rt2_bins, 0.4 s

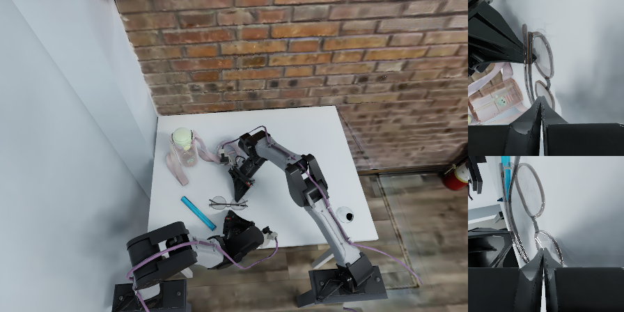R 308 22 16, -54 67 -51, 46 -27 -85, 0. L 245 43 33, 82 -21 -53, -51 14 -85, 0. Camera -98 46 1001, 51 -2 -86, -6 -100 -1

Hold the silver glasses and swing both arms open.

0 129 126 118 123 124 131 254 129 129 127 128 128 128 255
